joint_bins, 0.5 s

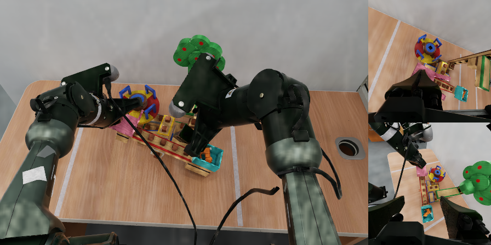R joints 4 61 -60 32 69 -69, 225 -22 254, 35 54 -77, 91 -40 14, 79. L joints 7 67 -47 -18 45 1, 287 149 167, 54 -14 -83, 20 -94 29, 0. Camera -112 -31 712, 58 3 -81, 6 -100 0

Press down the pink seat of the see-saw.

128 128 128 128 128 128 204 129 128 128 128 128 129 0
